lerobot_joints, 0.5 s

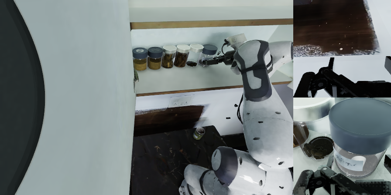R joints -23 -18 0 -97 48 115 120, 570 -385 735, 76 41 -51, 47 -88 0, 88. L joints 0 -62 11 -161 6 127 2, 352 364 395, 47 -2 -88, -2 100 -3, 88. Camera -86 32 1091, 69 -3 -72, -4 -100 0
{"right_j1.pos": -23.3, "right_j2.pos": -18.3, "right_j3.pos": -0.2, "right_j4.pos": -96.8, "right_j5.pos": 48.2, "right_j6.pos": 114.6, "right_j7.pos": 119.8, "right_grip.pos": 100, "left_j1.pos": -0.3, "left_j2.pos": -62.4, "left_j3.pos": 11.4, "left_j4.pos": -160.8, "left_j5.pos": 6.0, "left_j6.pos": 127.1, "left_j7.pos": 1.8, "left_grip.pos": 100}

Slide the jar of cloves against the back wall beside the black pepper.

{"right_j1.pos": -27.3, "right_j2.pos": -24.4, "right_j3.pos": -4.6, "right_j4.pos": -100.5, "right_j5.pos": 46.7, "right_j6.pos": 113.0, "right_j7.pos": 120.8, "right_grip.pos": 100, "left_j1.pos": -0.3, "left_j2.pos": -62.4, "left_j3.pos": 11.4, "left_j4.pos": -160.8, "left_j5.pos": 6.0, "left_j6.pos": 127.1, "left_j7.pos": 1.8, "left_grip.pos": 100}
